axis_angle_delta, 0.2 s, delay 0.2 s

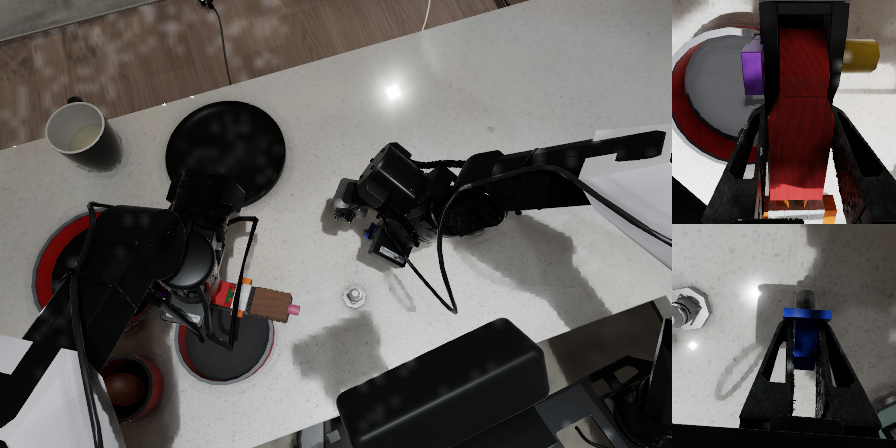R 346 -93 63, 26 21 -94, 68 -74 2, 12. L 362 171 110, 11 17 -98, 82 -58 -1, 34. Camera 186 51 718, 29 -13 -95, -41 -91 0

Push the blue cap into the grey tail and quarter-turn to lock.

right position: -5.2 -0.3 2.0; rotation: 0.64 -0.51 0.58 8.4; gripper: 0.0
left position: -2.6 0.0 1.9; rotation: -0.04 0.02 1.00 5.8; gripper: 0.0
